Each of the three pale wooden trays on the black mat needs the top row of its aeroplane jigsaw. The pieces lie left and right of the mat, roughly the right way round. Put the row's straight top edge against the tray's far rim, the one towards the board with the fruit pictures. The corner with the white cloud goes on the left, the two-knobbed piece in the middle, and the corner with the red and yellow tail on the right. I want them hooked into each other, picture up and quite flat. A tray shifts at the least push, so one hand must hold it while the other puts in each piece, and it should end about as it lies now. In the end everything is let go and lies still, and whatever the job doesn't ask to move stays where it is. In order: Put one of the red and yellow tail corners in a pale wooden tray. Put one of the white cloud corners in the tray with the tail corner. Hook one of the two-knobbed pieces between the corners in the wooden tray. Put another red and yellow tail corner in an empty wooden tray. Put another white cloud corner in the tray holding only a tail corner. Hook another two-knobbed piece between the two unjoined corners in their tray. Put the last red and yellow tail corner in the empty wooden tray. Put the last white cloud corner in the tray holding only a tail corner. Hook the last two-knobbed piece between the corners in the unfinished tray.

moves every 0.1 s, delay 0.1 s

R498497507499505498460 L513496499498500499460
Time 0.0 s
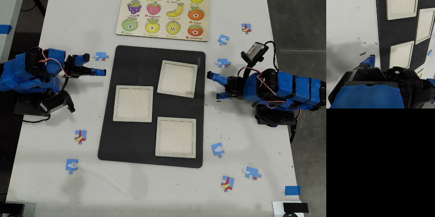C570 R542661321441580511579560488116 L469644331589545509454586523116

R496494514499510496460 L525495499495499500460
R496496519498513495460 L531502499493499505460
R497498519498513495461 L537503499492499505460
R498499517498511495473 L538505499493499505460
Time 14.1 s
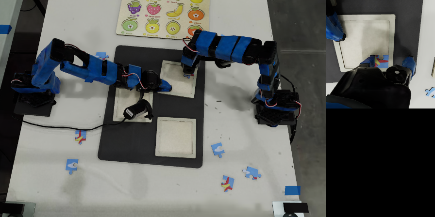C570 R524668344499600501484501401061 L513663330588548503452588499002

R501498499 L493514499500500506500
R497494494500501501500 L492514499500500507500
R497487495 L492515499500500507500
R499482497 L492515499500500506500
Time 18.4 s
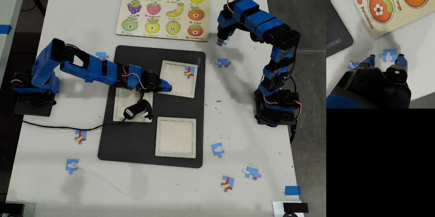C570 R552665371499600503450502413047 L513663330588548503452588499002

R504502501 L492515499500500507500
R502500502 L493514499500500506500
L492515499500500507500
L492515499500500507500
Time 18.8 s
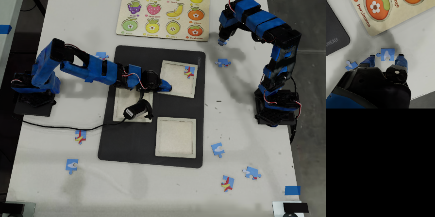C570 R554666371499600502449502414047 L513663330588548503452588499002

L492515499500500506500
L493514499500500506500
R498507498 L492514499500500507500
R497514495 L492515499500500507500
R498514494 L492515499500500506500
R498509496 L492515499500500506500
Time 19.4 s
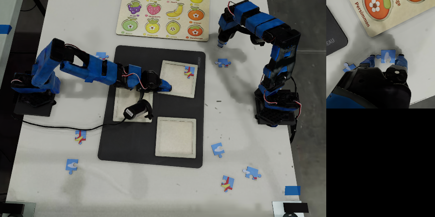C570 R554669371499600503449502414047 L513663330588548503452588499002

R498505498499499500483 L492514499500500507500
R498503497499499499483 L492514499500500507500
R498502497499499500490 L493514499500500506500
R498503497499500499494 L492515499500500506500
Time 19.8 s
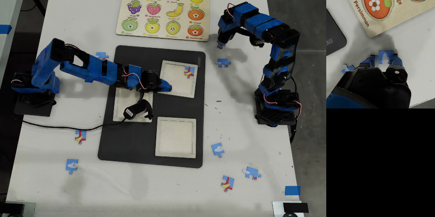C570 R554670371499600503449502414036 L513663330588548503452588499002

R498503497499500499494 L492514499500500506500
R498503497499499499494 L493515499500500507500
R498497499500499500504 L493515499500500507500
R498492500 L492515499500500506500
R498488500 L492514499500500506500
R498486501 L492515499500500507500
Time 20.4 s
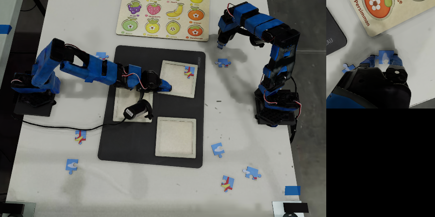C570 R554670370499600502449501414036 L513663330588548503452588499002

R487481500502498501500 L492515499500500507500
R478476498503496502500 L492514499500500506500
R468482492503493502500 L493514499500500506500
R465489488503492502500 L492515499500500507500
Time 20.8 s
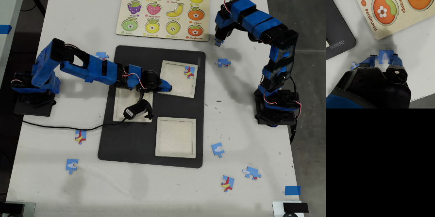C570 R549664370499600502452501412036 L513663330588548503452588499002

R468493488502492501500 L492515499500500507500
R469495485501493501500 L492515499500500506500
R467495482502493502500 L492515499500500506500
R469495482502492502500 L492515499500500507500
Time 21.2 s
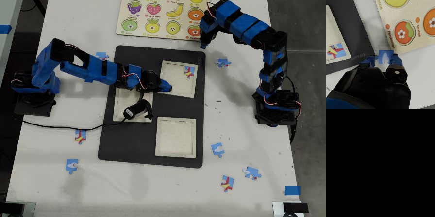C570 R534662364497600504462503407036 L513663330588548503452588499002

R471495481502492502500 L492514499500500507500
R471496477501493502500 L493515499500500506500
R473496478501493502500 L493514499500500506500
R474497476501493502500 L492514499500500507500
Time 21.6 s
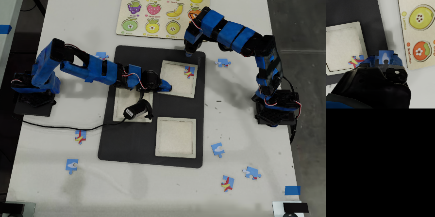C570 R523662356494600505472503404036 L513663330588548503452588499002

R475498474501493503500 L492515499500500507500
R477499475501493502500 L493514499500500506500
R486498484500496502500 L492515499500500506500
R489498486501497502500 L492515499500500507500
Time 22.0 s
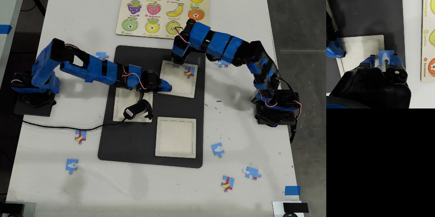C570 R516663349492600505479503402036 L513663330588548503452588499002

R488499486501497503500 L492514499500500507500
R488500486501496503500 L492515498500500506500
R489499489501497503500 L493514499500500506500
R490498491501498503500 L492515499500500507500
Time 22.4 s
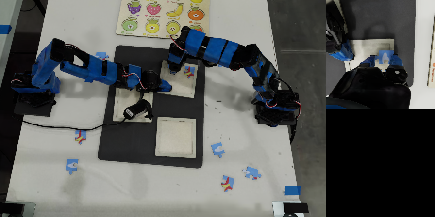C570 R513664344492600504482503402036 L513663330588548503452588499002

R493499494 L492515499500500507500
R496502495 L492515499500500506500
R496501496 L492514499500500506500
R498501496 L492514499500500507500
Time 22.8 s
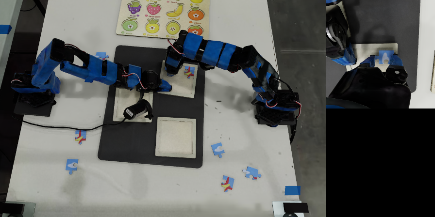C570 R512666343490599505483503401036 L513663330588548503452588499002

R498501496500500500500 L492515499500500507500
R499501496 L493514499500500506500
R498499496 L493515499500500506500
R497497497 L492514499500500506500
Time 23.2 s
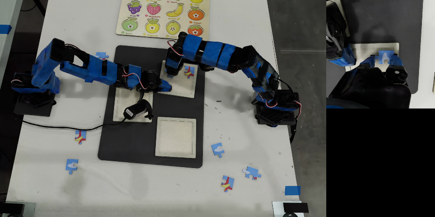C570 R512667343491600504483503402036 L513663330588548503452588499002

R497496497 L492515499500500507500
R497497497 L493515499500500507500
R497497497 L492515499500500507500
R497497497 L492515499500500506500
R497497498 L492515499500500506500
R499498499 L493514499500500506500
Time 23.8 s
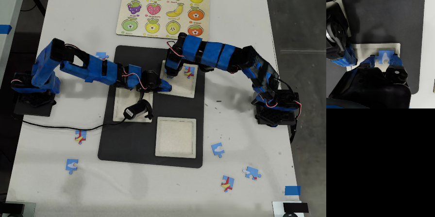C570 R512667343491600504483503401036 L513663330588548503452588499002

L492514499500500507500
L492515499500500507500
L493514499500500506500
R499499499500500500514 L493514499500500506500
R500499500500500500507 L492514499500500506500
L492514499500500506500
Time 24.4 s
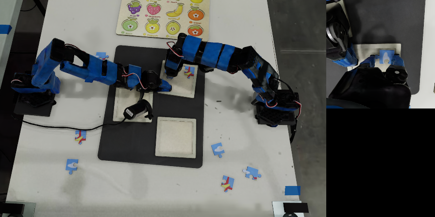C570 R511667342491599504483503401044 L513663330588548503452588499002

L492515499500500507500
L493515499500500507500
L492515499500500506500
L492515499500500507500
R506497504501500502519 L493514499500500506500
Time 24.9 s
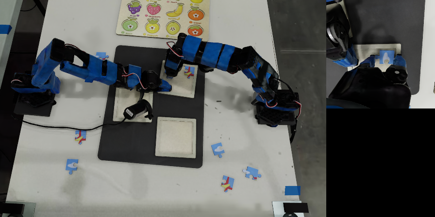C570 R511667342491599504483503401043 L513663330588548503452588499002

R512495507502500503519 L492515499500500507500
R512502507501501501512 L492515499500500507500
R508510507 L493514499500500506500
R506509507 L493514499500500506500
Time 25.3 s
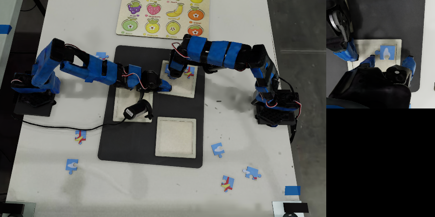C570 R514667342488599505484503401061 L513663330588548503452588499002

R505505507499501498500 L492514499500500506500
R501503511 L492515499500500507500
R497504514 L493515499500500507500
R497503514 L493514499500500506500
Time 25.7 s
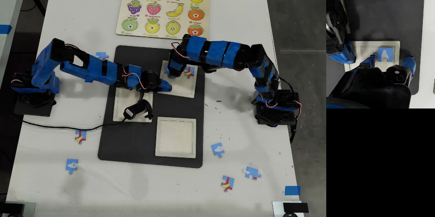C570 R512668343487599506485504401061 L513663330588548503452588499002

R500503513 L492515499500500506500
R503502512500502499500 L492515499500500507500
R504500513501502501500 L492514499500500507500
R505501511 L492515499500500506500
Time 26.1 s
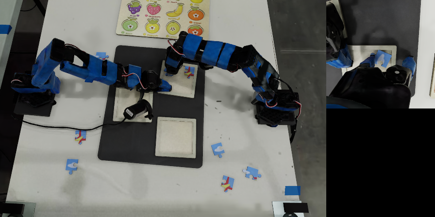C570 R511668345488599506486504401061 L513663330588548503452588499002

R505501511500503500500 L493514499500500506500
R504499505500503500500 L493514499500500506500
R503497500500503501500 L492515499500500506500
R504498498 L492515499500500507500
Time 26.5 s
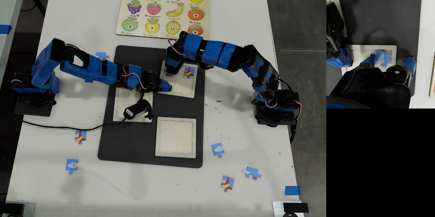C570 R512668345489599505487504401061 L513663330588548503452588499002

R502489501 L492514499500500507500
R501482502 L493514499500500506500
R501487503 L492515499500500506500
R501495504 L492515499500500507500
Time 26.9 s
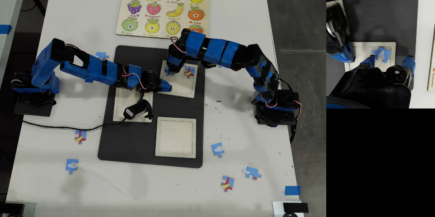C570 R512664344488599506486504401061 L513663330588548503452588499002

R502499503 L493514499500500506500
R501499502 L493514499500500506500
R501499502 L492515499500500507500
R502499503 L492515499500500507500
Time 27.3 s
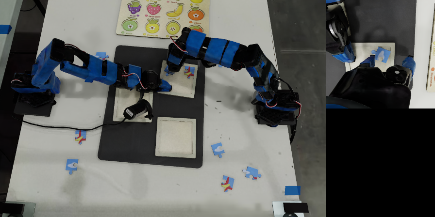C570 R512664344488599506485504401061 L513663330588548503452588499002

R501499502 L493514499500500506500
L493514499500500506500
L492514499500500506500
L492515499500500507500
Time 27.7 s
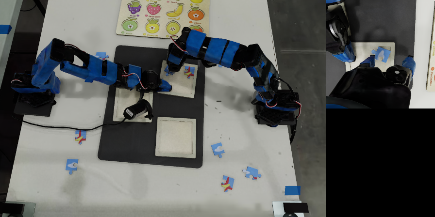C570 R512663344488599506485504401061 L513663330588548503452588499002

R512495509500500498475 L492515499500500507500
R524490517500499498475 L492514499500500506500
R532492518501498498484 L493514499500500506500
R533495514501497498500 L493514499500500506500
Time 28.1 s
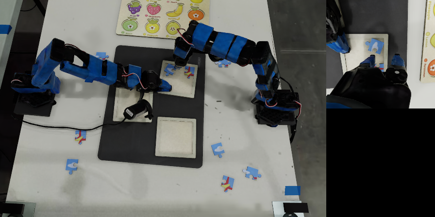C570 R518661348490599506485504401039 L513663330588548503452588499002

R533497513501497498500 L492515499500500507500
R533498512501498499500 L492514499500500506500
R535500508501497498500 L493514499500500506500
R534500507501497498500 L492515499500500507500
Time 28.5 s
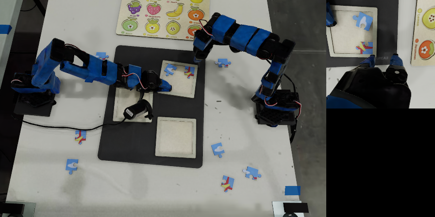C570 R532659352493600506490505401037 L513663330588548503452588499002

R535502505500497498500 L492515499500500507500
R534503503500497499500 L492515499500500507500
R531503502500497499500 L492514499500500506500
R520502501 L493514499500500506500
